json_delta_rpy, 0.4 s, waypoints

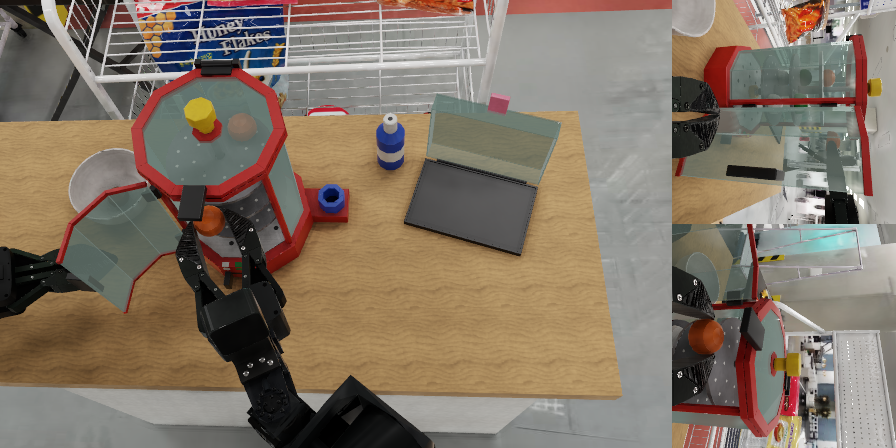R 463 3 210, 91 41 -13, 41 -91 -1, 36. L 468 181 90, 27 -95 -16, -96 -27 0, 0. Camera 151 -204 851, 43 8 -90, 1 -100 -9

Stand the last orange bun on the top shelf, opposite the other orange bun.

{"right": {"position": {"x": 51.2, "y": 23.4, "z": -1.3}, "rotation": {"roll": -0.2, "pitch": 0.1, "yaw": -0.1}, "grip": 0.28}, "left": {"position": {"x": 0.1, "y": 0.2, "z": -0.1}, "rotation": {"roll": 0.0, "pitch": -0.1, "yaw": 0.0}}}
